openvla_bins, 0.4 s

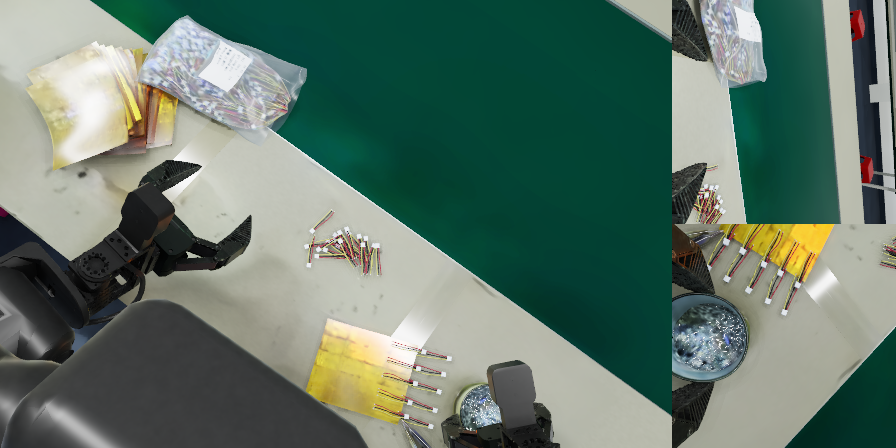R 213 268 1111, -6 -10 99, 98 -18 4, 81. L -140 -51 1060, 58 -49 65, 71 69 -12, 95. Camera 1164, 0 -21 -98

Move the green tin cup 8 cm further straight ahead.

139 112 113 128 128 129 196 128 128 128 128 128 128 255
